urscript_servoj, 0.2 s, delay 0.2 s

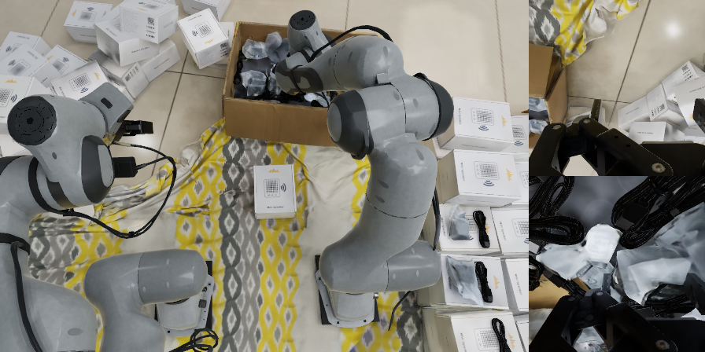R joints 0 34 8 -105 -23 143 68, 674 -184 76, 14 -14 -98, 68 74 -1, 73. L joints 3 -62 8 -162 5 125 8, 343 310 377, 43 2 -90, 0 100 2, 87. Camera -42 -7 1080, 33 -1 -94, -5 -100 -1
servoj([-0.0040, 0.5869, 0.1466, -1.8309, -0.4032, 2.4992, 1.1914]) # right
rq_move(42) # right
servoj([0.0517, -1.0879, 0.1412, -2.8255, 0.0898, 2.1817, 0.1389]) # left
rq_move(1) # left

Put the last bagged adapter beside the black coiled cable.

servoj([0.0023, 0.6264, 0.1353, -1.8130, -0.4118, 2.5255, 1.1978]) # right
